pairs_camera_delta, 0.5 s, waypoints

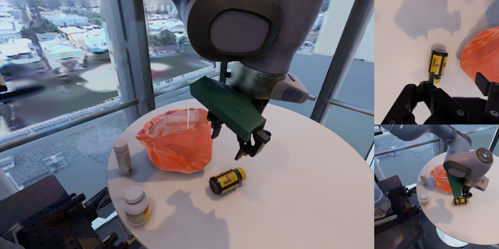R 94 53 453, -14 72 68, -62 -60 51, 75. Camera 454, -2 -85 -53

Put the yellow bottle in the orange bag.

position x=+30 y=+68 z=+49 rotation rx=+2.5 ry=+8.9 rz=+7.8
